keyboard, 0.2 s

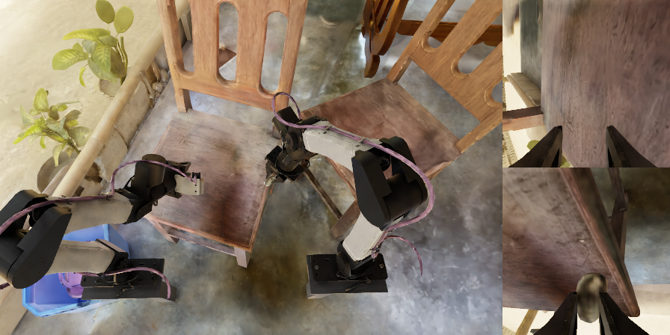R 59 788 389, -38 92 -8, 74 25 -63, 14. L -199 793 421, 38 59 71, -8 78 -62, 30. Camera 1367, 0 88 47, 100 0 0

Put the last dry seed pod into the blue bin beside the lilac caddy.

R> a13 f1 w11 k2 e3 x5 L> d27 s8 i4 e7 j3
